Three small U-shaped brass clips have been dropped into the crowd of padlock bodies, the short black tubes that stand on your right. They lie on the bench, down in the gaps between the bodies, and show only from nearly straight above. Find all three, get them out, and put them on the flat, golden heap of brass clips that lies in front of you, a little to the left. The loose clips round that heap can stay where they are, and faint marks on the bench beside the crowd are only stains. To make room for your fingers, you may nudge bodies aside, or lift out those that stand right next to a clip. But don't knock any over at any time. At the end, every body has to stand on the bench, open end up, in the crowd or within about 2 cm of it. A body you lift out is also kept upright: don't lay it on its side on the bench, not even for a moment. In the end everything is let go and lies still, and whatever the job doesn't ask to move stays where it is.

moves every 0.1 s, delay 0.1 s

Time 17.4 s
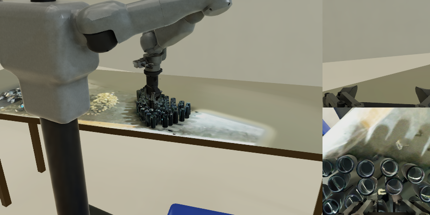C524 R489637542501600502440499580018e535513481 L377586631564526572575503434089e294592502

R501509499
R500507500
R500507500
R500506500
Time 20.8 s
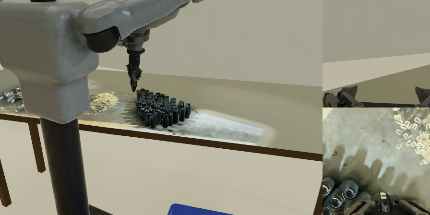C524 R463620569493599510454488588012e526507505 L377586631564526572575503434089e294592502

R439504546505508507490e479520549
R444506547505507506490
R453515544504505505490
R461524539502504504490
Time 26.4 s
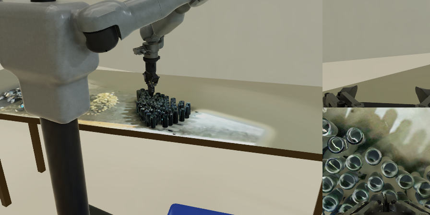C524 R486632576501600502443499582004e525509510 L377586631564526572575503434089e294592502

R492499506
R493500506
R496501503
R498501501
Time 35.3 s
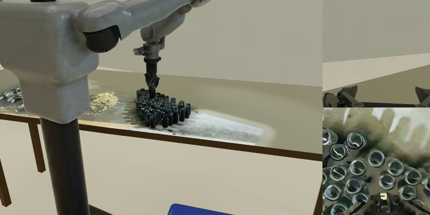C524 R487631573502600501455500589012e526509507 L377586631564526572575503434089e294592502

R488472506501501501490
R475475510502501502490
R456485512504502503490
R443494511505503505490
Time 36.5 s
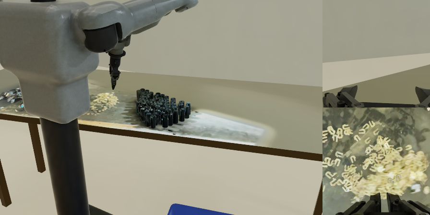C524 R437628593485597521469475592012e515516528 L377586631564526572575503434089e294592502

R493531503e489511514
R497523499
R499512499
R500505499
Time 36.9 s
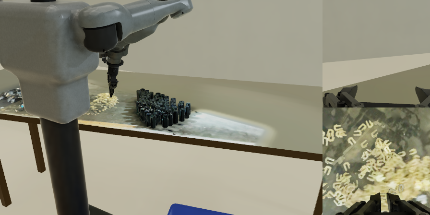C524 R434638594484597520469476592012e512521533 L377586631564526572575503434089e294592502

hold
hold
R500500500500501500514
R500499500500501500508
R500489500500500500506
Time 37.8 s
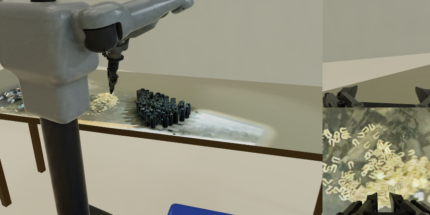C524 R436629592485597518467478592020e513515530 L377586631564526572575503434089e294592502

R545448493498489494514e508455468
R559454491497488492510
R562458490496486492500
R564460490496487492500
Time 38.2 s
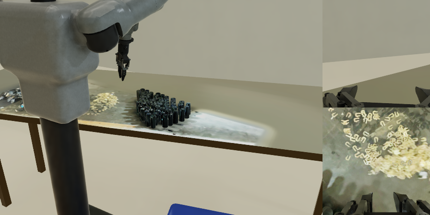C524 R453610587490599509448487584033e516500519 L377586631564526572575503434089e294592502

R563460490496488492500
R555465491497490494500
R547469493499493496500
R535477494500497497500e499483479
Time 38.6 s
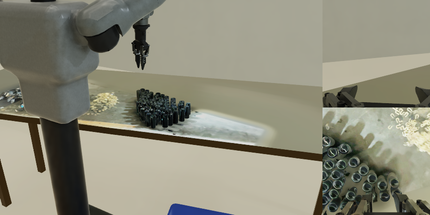C524 R476596583499600502432497573033e519493508 L377586631564526572575503434089e294592502

R527482496500499498500e495480484
R516489498
R507495500
hold
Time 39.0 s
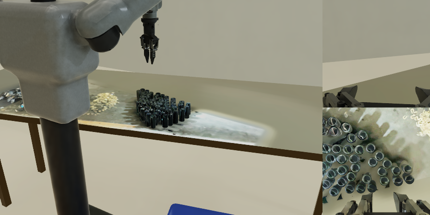C524 R485590582501600502430499572033e519489502 L377586631564526572575503434089e294592502

hold
hold
hold
hold
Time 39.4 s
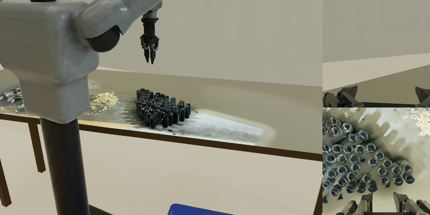C524 R485590581501600502430499572033e519489502 L377586631564526572575503434089e294592502

hold
hold
hold
hold
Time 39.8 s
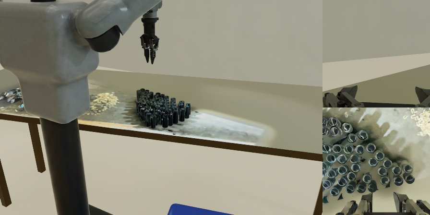C524 R485590581501600502430499572033e519489502 L377586631564526572575503434089e294592502

hold
hold
hold
hold
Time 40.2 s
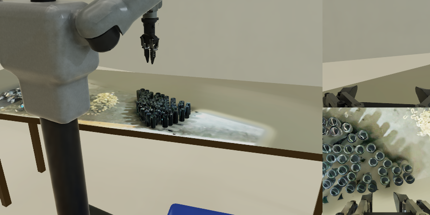C524 R485590581501600502430499572033e519489502 L377586631564526572575503434089e294592502

done
